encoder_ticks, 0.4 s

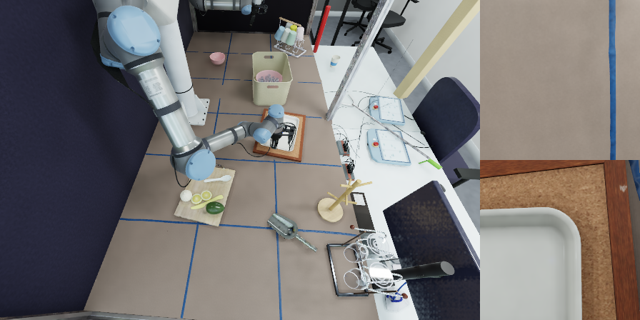R joints 49 -63 80 -62 118 71, 597 -316 53, 14 10 -99, -24 -96 -14, 35. L joints -91 -87 -92 -73 -134 17, 404 868 208, -22 1 -98, -7 -100 1, 87. Camera 425 -1094 1037, -3 56 -83, 100 6 0
2603,1330,2958,1340,3386,2859,35,1014,1060,1000,1213,520,2244,87

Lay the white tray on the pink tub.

2596,1334,2942,1354,3381,2863,35,1014,1060,1000,1213,520,2244,87
